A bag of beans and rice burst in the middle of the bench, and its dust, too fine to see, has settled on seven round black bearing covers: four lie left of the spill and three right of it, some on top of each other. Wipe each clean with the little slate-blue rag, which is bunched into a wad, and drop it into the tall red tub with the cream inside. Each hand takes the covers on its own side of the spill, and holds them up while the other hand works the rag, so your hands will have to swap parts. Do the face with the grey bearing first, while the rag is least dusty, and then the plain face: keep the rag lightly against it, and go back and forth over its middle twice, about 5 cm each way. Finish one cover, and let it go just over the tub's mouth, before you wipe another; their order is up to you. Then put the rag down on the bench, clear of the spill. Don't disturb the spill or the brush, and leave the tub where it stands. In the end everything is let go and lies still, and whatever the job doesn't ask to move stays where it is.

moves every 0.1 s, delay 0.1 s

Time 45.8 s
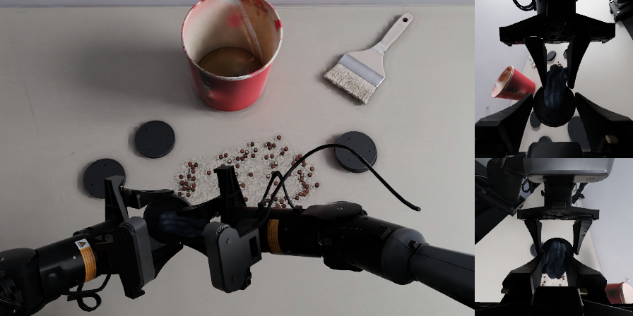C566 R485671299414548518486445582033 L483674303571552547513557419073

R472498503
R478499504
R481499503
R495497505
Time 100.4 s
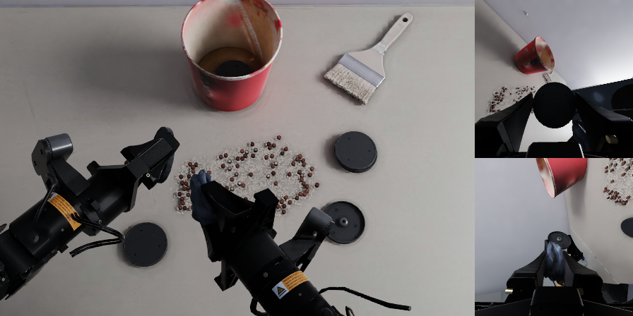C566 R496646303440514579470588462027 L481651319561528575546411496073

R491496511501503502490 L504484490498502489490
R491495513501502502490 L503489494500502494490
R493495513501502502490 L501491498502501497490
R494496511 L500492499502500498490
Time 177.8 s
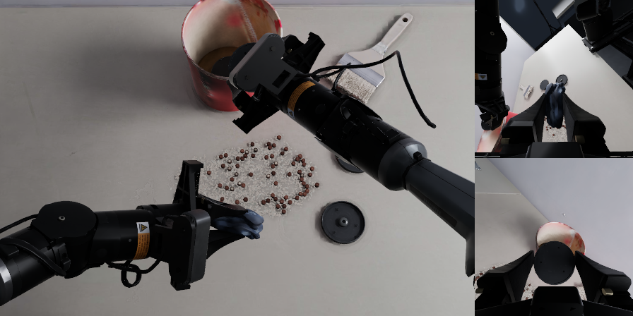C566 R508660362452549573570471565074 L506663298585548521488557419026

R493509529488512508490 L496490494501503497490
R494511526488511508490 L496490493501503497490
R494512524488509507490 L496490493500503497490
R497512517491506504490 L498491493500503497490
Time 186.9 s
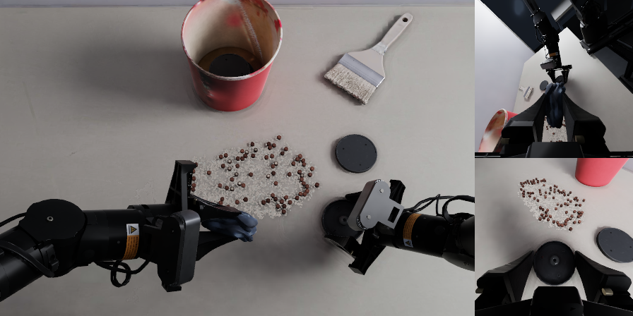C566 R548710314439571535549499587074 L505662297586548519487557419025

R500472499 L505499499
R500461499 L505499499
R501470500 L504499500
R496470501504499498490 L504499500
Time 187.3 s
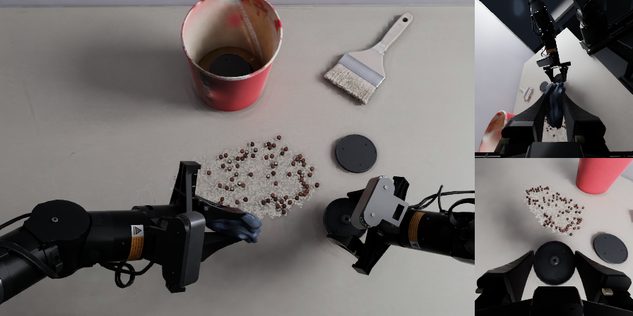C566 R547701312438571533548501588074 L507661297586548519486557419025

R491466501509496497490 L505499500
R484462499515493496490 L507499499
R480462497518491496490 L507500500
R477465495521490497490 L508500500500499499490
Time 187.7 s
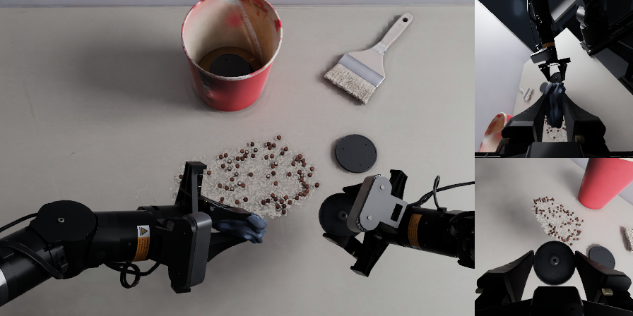C566 R543692311438569536542490590074 L508661297586548519486557419025

R476468492521490497490 L508500500
R475470491522490498490 L509501501
R476471491522489498490 L510502502
R478473491522490498490 L510503502
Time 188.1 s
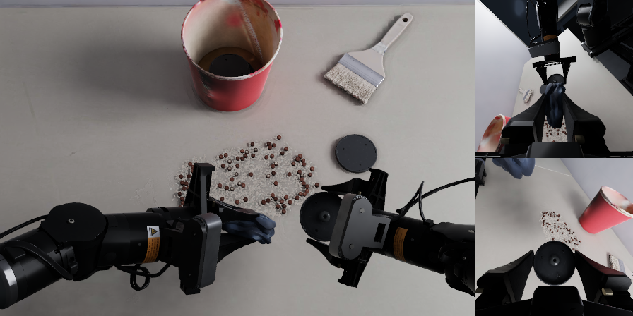C566 R533682306434562543526465590074 L512662297586547520487557419025

R479475492521490498490 L511503503
R483478494518492499490 L511505503
R487481495515494499490 L512506504
R493486499509497500490 L513508505
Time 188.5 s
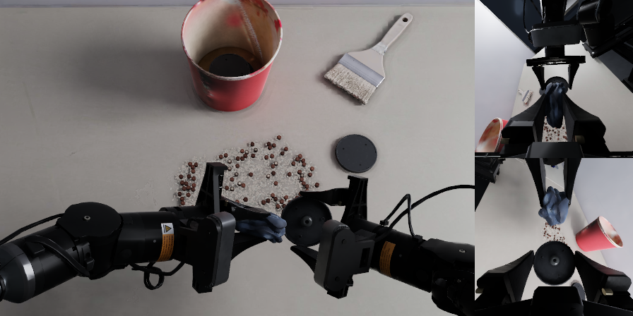C566 R527677303430555545514449585074 L515663297586547520487557419025

R498491502505500501490 L512508506
R500493503 L510506505
R501493504 L508505504
R501494504 L507504503
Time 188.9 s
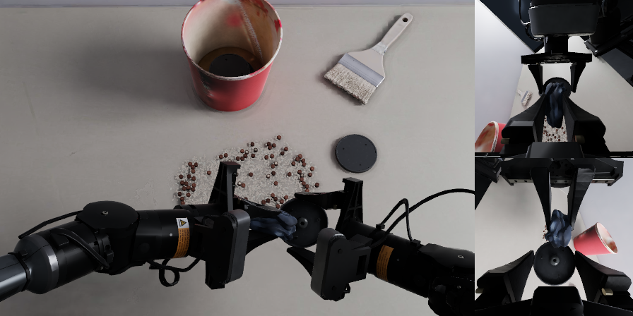C566 R526675302429553546512445582074 L519666299586548520487557419025

R501494504 L506505503
R501495503 L505503502
R500496502 L504503502
R500497502 L504503503
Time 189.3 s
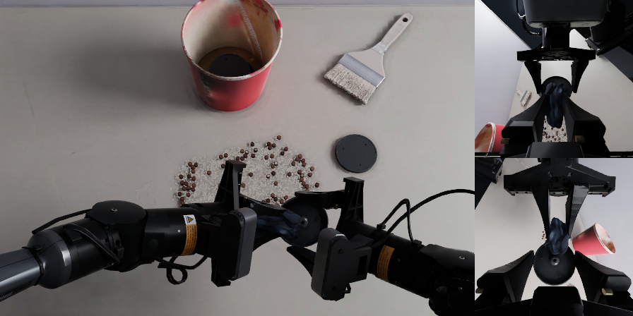C566 R526674302429553547513444582074 L520668300585548520487557419025

R500498502 L503504503
R499498501 L502502501
R498497500
R497497500
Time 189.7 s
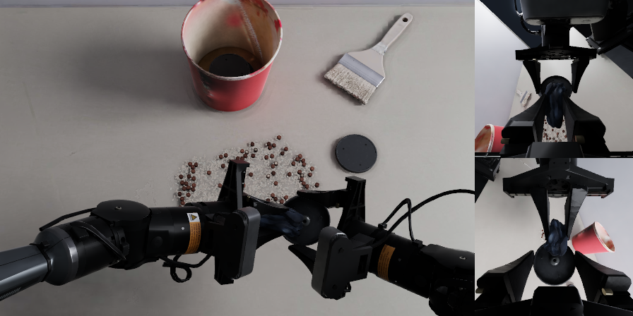C566 R526675303430553548513444582074 L521669301585548520487557419025

R498497500
R498497500
R498497500
R498498500
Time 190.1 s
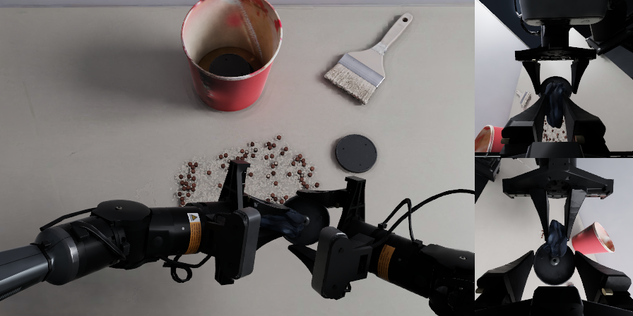C566 R526675303430553548513444582074 L521669301586547520487557419025

R499498500
hold
hold
hold
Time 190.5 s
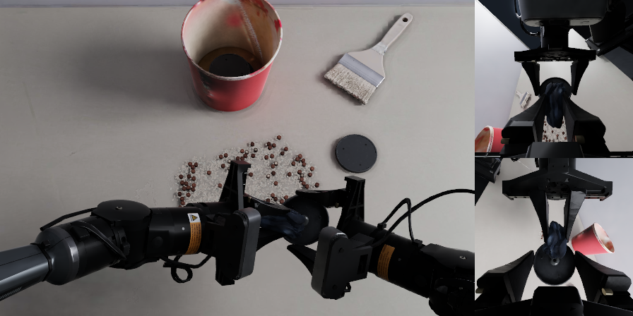C566 R526674303429552548513444582074 L521669301586547519487557419025

hold
L507502500
L515502499
L529502498
L538503497
L529502498
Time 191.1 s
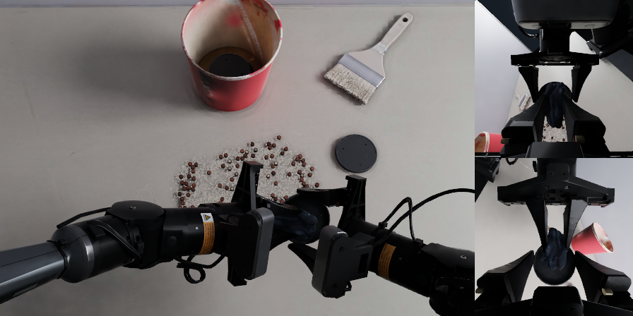C566 R526674303430552548514443581074 L529670300587546519487557419025

L522503499
L520502500
L506501501
L491501501
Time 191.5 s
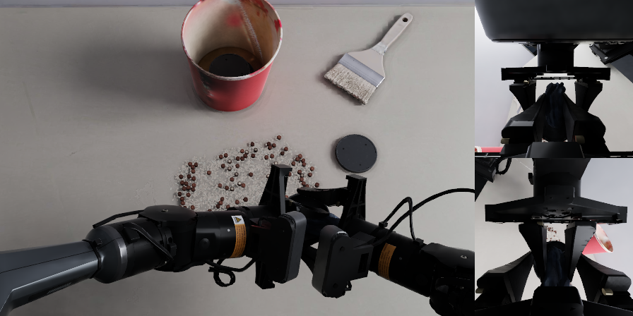C566 R526674303430552548514443581074 L535670299587546519487557419025

L473500502
L460499504
L464500505
L469501503
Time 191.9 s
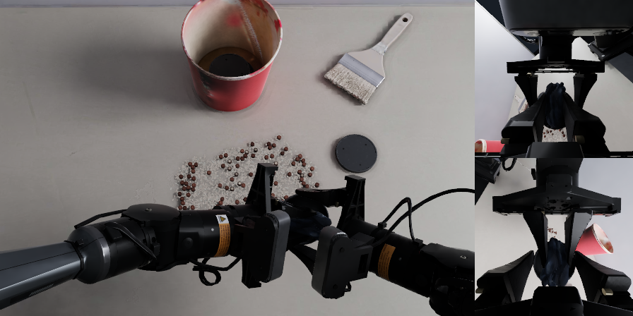C566 R526674303429552548513443581074 L529669300587546518487557419025

L471502503
L487502502
L503502500
L521504499
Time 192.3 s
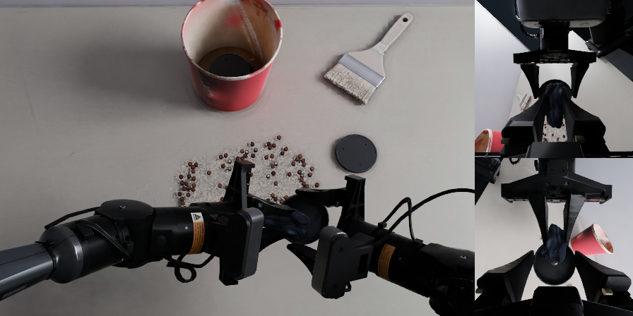C566 R526674303429552548513443581074 L523669300587546518487557419025

L534504499
L531503499
L526503499
L523502499
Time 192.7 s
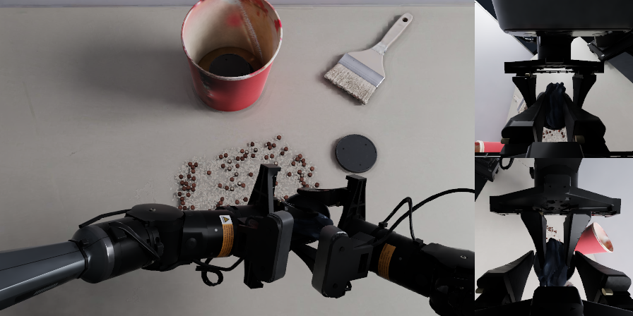C566 R526674303430553548514443581074 L532670300587547518487557419025

L507501501
L491501502
L474500502
L460499503
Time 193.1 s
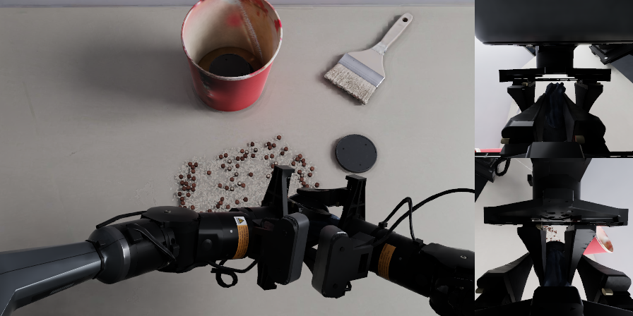C566 R526674303429552548514443581074 L534670299587546519487557419025

L464500504
L469500503
L472500503
L475492497
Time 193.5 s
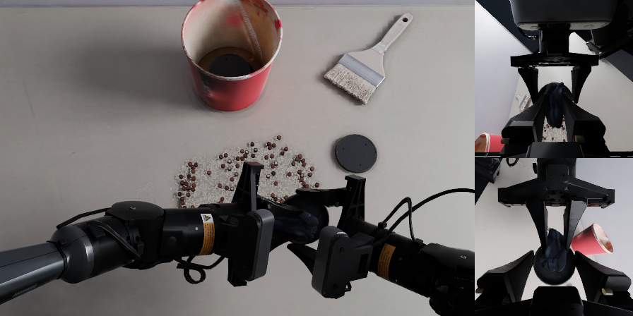C566 R526674303429552548513443581074 L525669300587546518487557419025

L480484490
R501498502496505504490 L484479492497493496490
R502495503491509510490 L487475498495488491490
R504492504488513514490 L488478504494483487490
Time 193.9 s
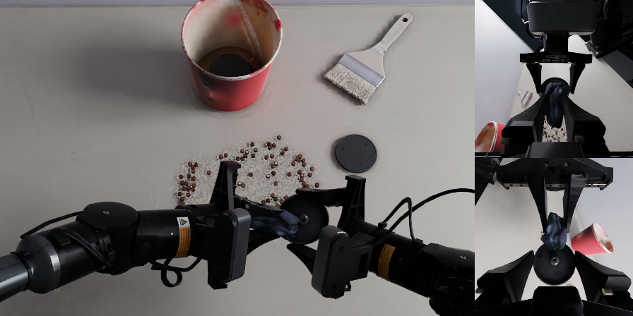C566 R526673303429551548516445582074 L518665299586545521491555417025

R505491503486515516490 L489480506494481485490
R507491503486516517490 L490483508494481484490
R508492504486517517490 L490485509494481484490
R509492504486517517490 L491484508493482483490
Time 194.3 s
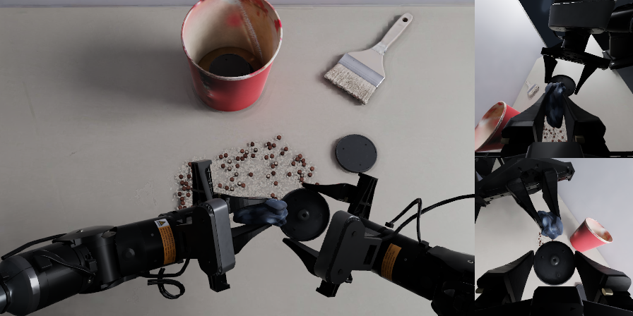C566 R526669304428544553539463584074 L514661302585535539520547414025

R509492504485516517490 L492482508493483483490
R510493504485516517490 L495484505482484479490
R510495504485515516490 L498487501472487476490
R511497504484515516490 L500489498460487471490
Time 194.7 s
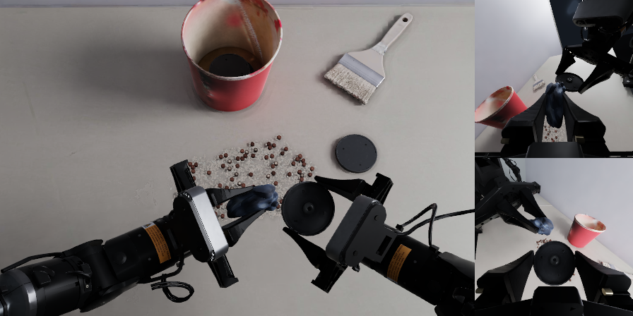C566 R528664306429537559558484580074 L512659305582528550545525414025

R511497503483515516490 L501490496453487467490
R509501502479514518490 L501491496448486464490
R507504502476514519490 L501491496445485462490
R505506501473514521490 L502491496444485461490
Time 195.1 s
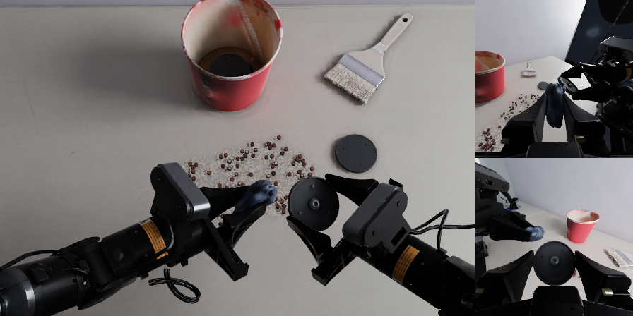C566 R529662306430535562569514571074 L512659305582527551558458430025

R505506500473514521490 L502492496443485462490
R504501502477513520490 L502493497445486463490
R504497505481512518490 L501496497445486464490
R502492508484512517490 L501497497450488467490
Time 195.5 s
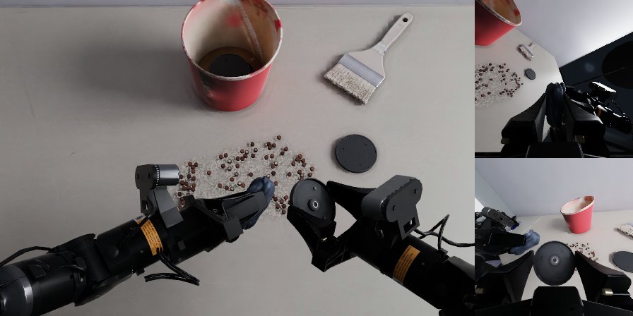C566 R530662307430534563570547553074 L512657305582526551538409485025

R500486510485512518490 L501497497454489469490
R499481512486511519490 L503493498468488474490
R498479513486511519490 L504490500480486479490
R498480513486510519490 L505486500489483482490
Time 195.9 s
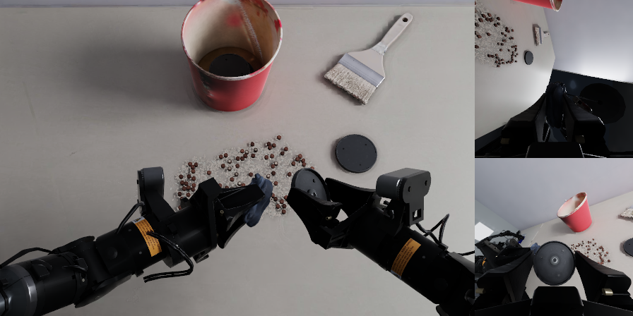C566 R529657309431530566565566538074 L512657305582524552511404527025

R498480513486510519490 L505483500492481484490
R498482513485510519490 L505480497495480486490
R498484513485510519490 L505478496495479486490
R500487513485510518490 L505475499496478486490
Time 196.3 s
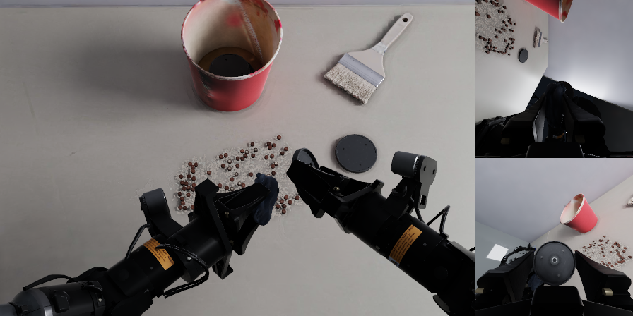C566 R528649313431523569550584521074 L514653304573518566489408538025

R501490513484509518490 L504474501495478487490
R501497509488506512490 L507481506497485491490
R501502506493504505490 L509489508500492496490
R501505504497502500490 L510494506
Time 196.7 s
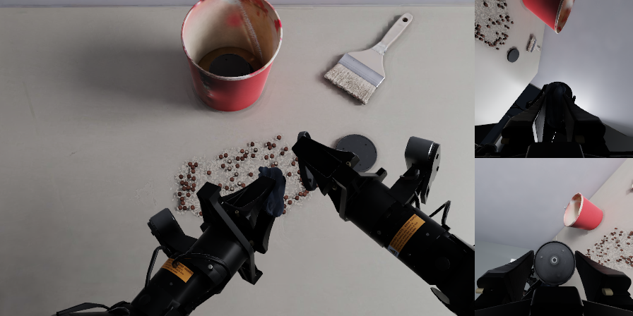C566 R527644315433519571533594507074 L516647305559515580469413538025

R501505504 L510494505
R501506504 L509493505
R501505504 L509493505
R501505503 L509493502
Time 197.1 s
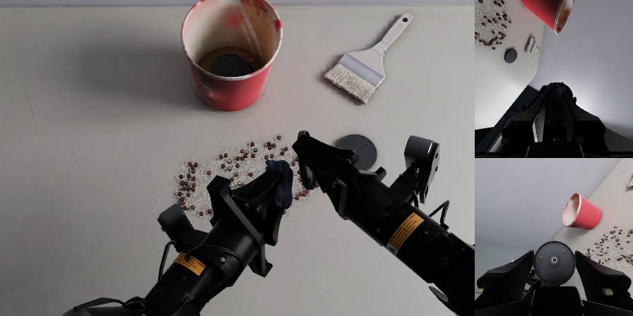C566 R527645316433520572533594504074 L519647308556514581468413538025

R501503501 L510493501
L511492500502503499490
L511493499502503500490
L509494498501503500490
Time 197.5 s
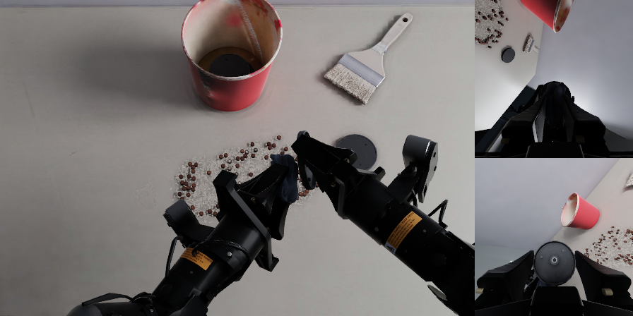C566 R527646316434521572534594503074 L520647309556514581467413537025

L508495497
L506495497
L505495497
L504496497
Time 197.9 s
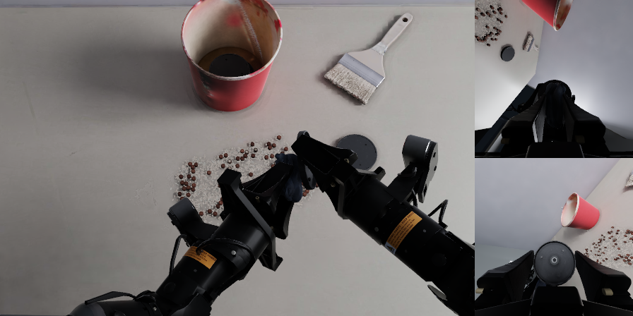C566 R527646316434521572534594503074 L521646309557514581468413537025

L504496497
L504496497
L504496497
L503496498
L502496499
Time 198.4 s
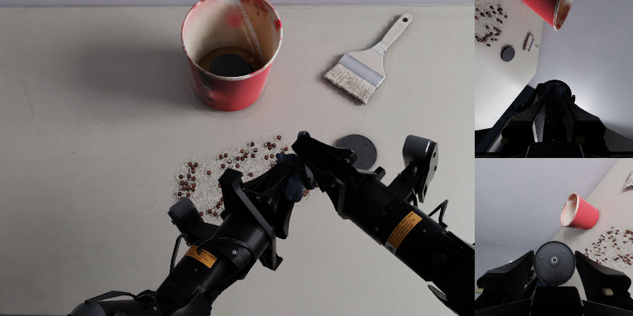C566 R527646316434522572534594503074 L521646309557514581468413537025

L502497499
L502497499
L501497499
L501497499
L501497499
L501498499
L501498499
L501498499
L501498499
L501498499
L501498499
L501498499
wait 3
L502502507
L503506515
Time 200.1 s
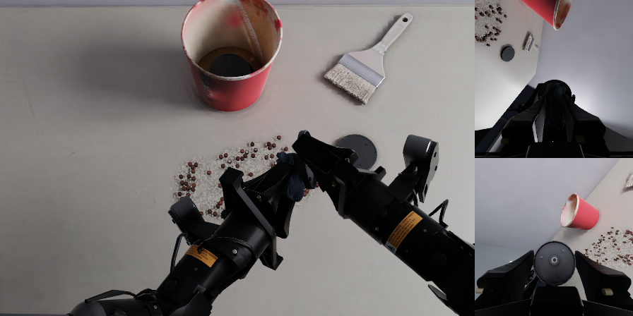C566 R528646316434521572534594503074 L522646309557514581469413537025

L504511528
R498501498 L505516538
R495500497 L504515534
R495500497 L504514529
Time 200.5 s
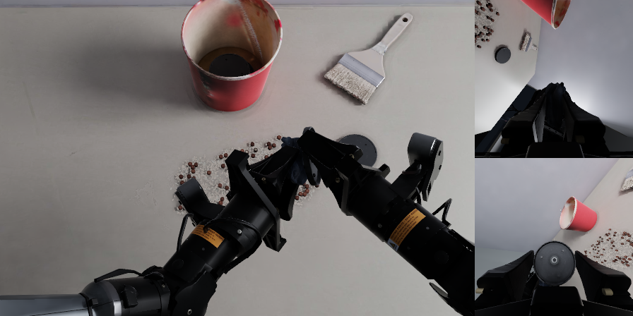C566 R529646317436522574534594502074 L523648316558512580469412536025

R496499497 L503514526499498500490
R495499497 L500509510
R495498496 L497504493
R494497496501497501490 L494498476
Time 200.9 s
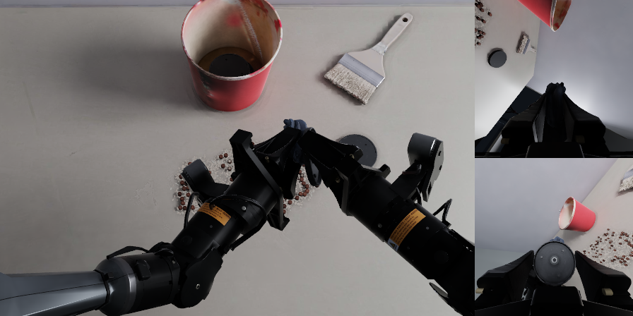C566 R529647317436523574535594501074 L524649322558512581468413536025

R495497497 L493494464
R498498499 L495492459
L496492460
R502502502 L497492463
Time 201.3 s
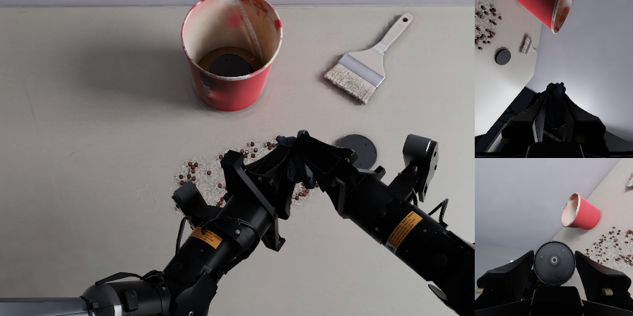C566 R527645316433520571533594505074 L521647312555513582466413536025

R503503502 L500498483
R504504503499502499490 L503505503
R504504503499502499490 L506511522
R503504502 L507516534
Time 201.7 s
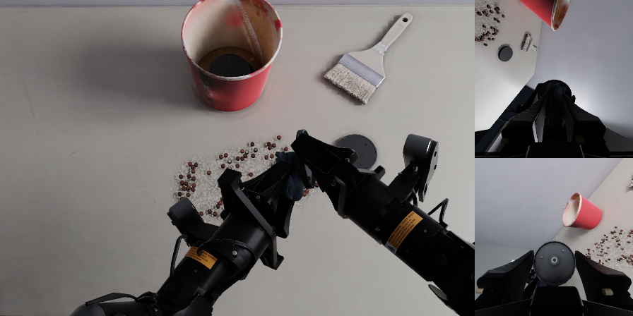C566 R527645316433520572533594504074 L522645309557512582467413536025

R500503500 L507518538
R497501498 L505517536
R496500497 L504517534
R496499497 L501510513
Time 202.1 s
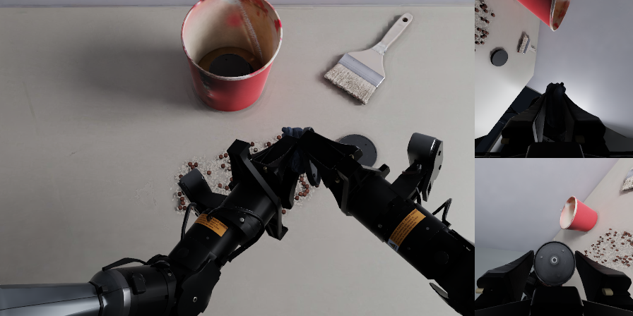C566 R529646317436522574534594502074 L524649321557511581468412535025

R495498497 L498505494
R495498496 L495500476
R496498497 L493495463
R499498499 L495493458
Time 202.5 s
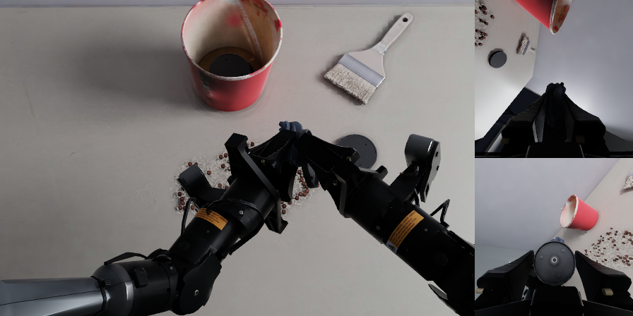C566 R528646316434521572534594504074 L523648320556512582466413536025

R501500501 L497493460
R503502502 L498493463
R503503502 L489498471
R504503503498502499490 L480504478
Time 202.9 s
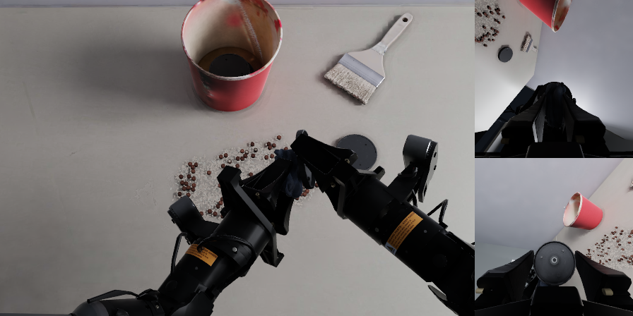C566 R527645316433519571533594506074 L521645309556513582466413536025

R500505512499502495490 L475508485
R496507522500503491490 L471511493
R492505533503502488490 L470514499498497502490
R489504540504502486490 L471514502498496502490
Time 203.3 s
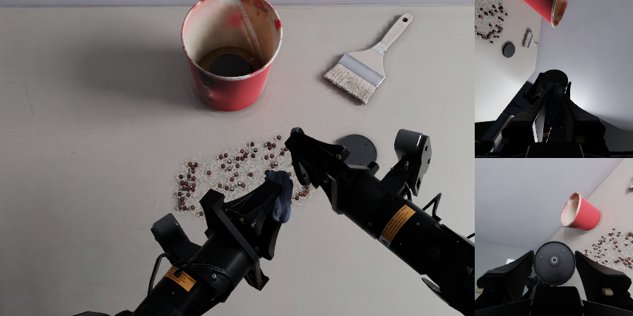C566 R525647319434524571539592505074 L517644302560511579468412536025

R492502534504502489490 L476513503498496502490
R492501536505502489490 L478513504498496502490
R491503539505502488490 L480512504498496502490
R490504542505502487490 L480512504498496502490
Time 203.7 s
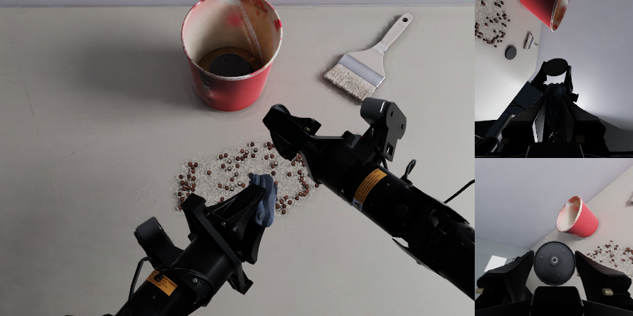C566 R520650330437531571552585510074 L512644301561511579468412536025

R490504543506501486490 L481512504498496502490
R490505544506501486490 L481512505498496502490
R490505545506501485490 L481512505498496502490
R496502532504502490490 L483513506498496502490
